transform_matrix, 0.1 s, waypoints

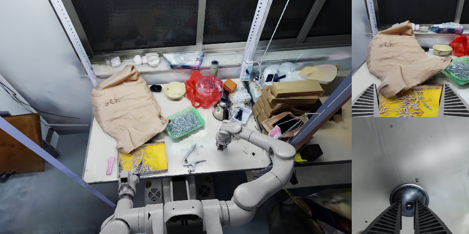R 529 -313 29, 22 -12 -97, 41 91 -2, 25. L 361 269 221, 93 2 -37, 2 -100 -1, 119. Camera -136 13 1378, 56 -1 -83, -7 -100 -3
right matrix: -0.884 0.413 0.220 0.529 0.397 0.911 -0.116 -0.313 -0.249 -0.015 -0.968 0.029; gripper: 0.025
left matrix: 0.375 0.016 0.927 0.361 0.001 -1.000 0.017 0.269 0.927 -0.006 -0.375 0.221; gripper: 0.119

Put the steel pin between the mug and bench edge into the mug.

right matrix: -0.883 0.411 0.227 0.530 0.395 0.911 -0.114 -0.312 -0.253 -0.011 -0.967 0.031; gripper: 0.026
